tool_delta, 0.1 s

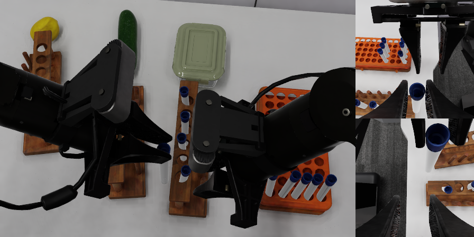R 34 483 185, -53 85 1, 8 4 100, 24. L -22 440 207, 79 61 -2, -3 1 -100, 15. Camera 739, 0 87 49, 100 0 0

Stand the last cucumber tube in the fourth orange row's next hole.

R507502501498501500501 L505512502493502502485
